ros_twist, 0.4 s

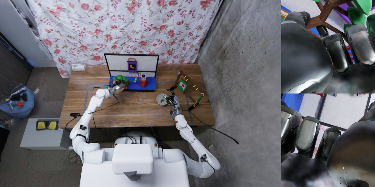R 534 -256 252, 55 80 25, -81 43 39, 81, tips -8 -126 242, -9 -223 241, 9 -149 145, 31 -152 139, 49 -153 126. L 714 154 175, 96 12 -27, 12 -99 -2, 14, tips -30 159 223, -30 185 221, -17 159 128, 3 162 122, 21 171 111. Camera -80 -21 1379, 48 -2 -88, -2 -100 1

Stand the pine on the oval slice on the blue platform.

right_twist: {linear: {x: 0.000, y: 0.000, z: 0.000}, angular: {x: 0.00, y: 0.00, z: 0.00}}
right_gripper: {position: 0.083}
right_thumb: {thumb_x: 0.000, thumb_y: 0.000, thumb_z: 0.000}
right_index: {index_x: 0.000, index_y: 0.000, index_z: 0.000}
right_middle: {middle_x: 0.000, middle_y: 0.000, middle_z: 0.000}
right_ring: {ring_x: 0.000, ring_y: 0.000, ring_z: 0.000}
right_little: {little_x: 0.000, little_y: 0.000, little_z: 0.000}
left_twist: {linear: {x: 0.101, y: 0.037, z: -0.021}, angular: {x: 0.00, y: 0.01, z: 0.12}}
left_gripper: {position: 0.000}
left_thumb: {thumb_x: 0.000, thumb_y: 0.000, thumb_z: 0.000}
left_index: {index_x: 0.000, index_y: 0.000, index_z: 0.000}
left_middle: {middle_x: 0.000, middle_y: 0.000, middle_z: 0.000}
left_ring: {ring_x: 0.000, ring_y: 0.000, ring_z: 0.000}
left_little: {little_x: 0.000, little_y: 0.000, little_z: 0.000}
